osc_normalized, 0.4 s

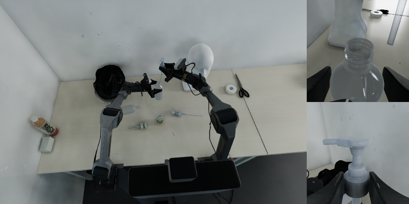R 499 -53 341, 59 81 -1, 80 -59 -10, 29. L 517 -29 130, 23 -90 -36, -97 -25 -1, 63. Camera -161 33 1050, 52 -2 -85, -7 -100 -2

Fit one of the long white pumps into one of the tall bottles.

[0.049, -0.007, -0.010, -0.045, -0.096, 0.115, 0.52, 0.000, 0.000, 0.000, 0.000, 0.000, 0.000, -0.18]
